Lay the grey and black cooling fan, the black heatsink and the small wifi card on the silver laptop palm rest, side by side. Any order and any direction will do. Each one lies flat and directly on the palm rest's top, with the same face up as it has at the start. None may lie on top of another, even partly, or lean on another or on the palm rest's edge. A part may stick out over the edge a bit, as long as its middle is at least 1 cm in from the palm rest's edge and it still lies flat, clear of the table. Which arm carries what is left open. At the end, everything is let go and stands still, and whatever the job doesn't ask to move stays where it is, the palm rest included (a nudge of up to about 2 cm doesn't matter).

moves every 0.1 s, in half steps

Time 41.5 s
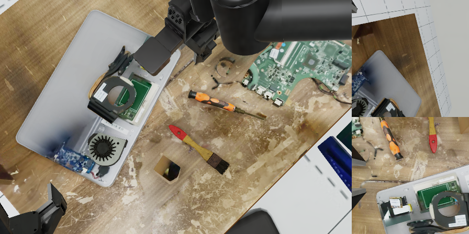C576 R506709337500600500427500568033e582626309 L431696268473559576595502532107e468689159

done
